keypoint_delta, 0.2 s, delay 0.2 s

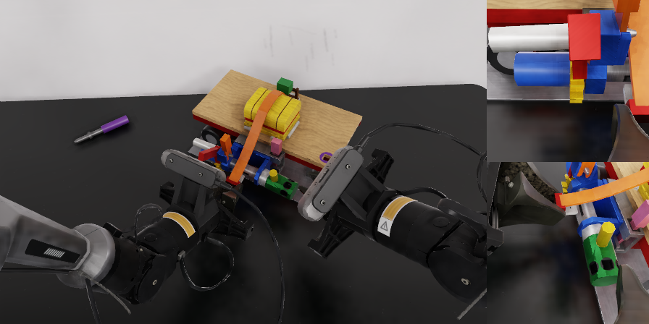R 78 442 311, -52 49 70, 61 -36 70, 16. L -37 511 356, 46 42 78, 86 0 -50, 21. Camera 567, -2 78 62, 100 3 0

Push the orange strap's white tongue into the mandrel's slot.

R500500500497501497502498504 L500500497483502511520502489
